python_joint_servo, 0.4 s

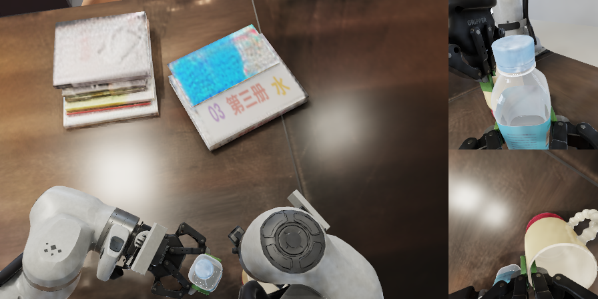R joints 28 -24 34 -170 24 151 94, 195 -31 108, 7 4 -100, -79 -60 -8, 6. L joints -91 -71 119 -165 16 138 114, 177 54 98, -48 -84 -26, -87 49 0, 56. Camera 115 36 848, 39 -5 -92, -13 -99 0
right.servo_j([0.490, -0.423, 0.595, -2.964, 0.416, 2.644, 1.637])
right.gripper.move(0.006)
left.servo_j([-1.590, -1.231, 2.077, -2.876, 0.285, 2.411, 1.990])
left.gripper.move(0.056)

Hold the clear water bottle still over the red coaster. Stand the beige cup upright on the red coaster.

right.servo_j([0.468, -0.342, 0.624, -2.972, 0.405, 2.733, 1.650])
right.gripper.move(0.000)
left.servo_j([-1.627, -1.242, 2.126, -2.855, 0.303, 2.429, 2.012])
left.gripper.move(0.017)
